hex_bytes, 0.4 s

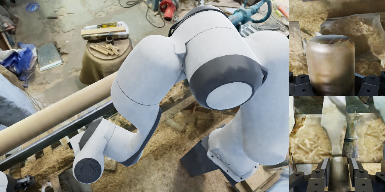R -224 836 166, -23 90 36, 85 1 53, 26. L -438 770 12, 0 100 0, -90 0 -44, 0. Camera 865, 0 90 44, 100 1 0

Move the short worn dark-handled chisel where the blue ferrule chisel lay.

8008038047F87FA7E2FFC800800800800800800FFF
